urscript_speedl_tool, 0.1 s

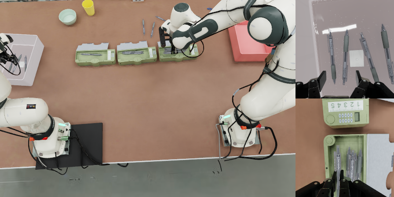R 158 1043 711, -1 100 -1, -8 1 100, 10. L -863 1049 633, -12 99 2, 99 12 -11, 64. Camera 1105, 0 94 35, 100 0 0

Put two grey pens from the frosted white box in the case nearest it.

speedl(in_tool([0.000, 0.000, 0.000, 0.00, 0.00, 0.00]), a=5) # right
rq_move(255) # right
speedl(in_tool([-0.002, 0.001, 0.028, 0.00, 0.00, 0.00]), a=5) # left
rq_move(69) # left
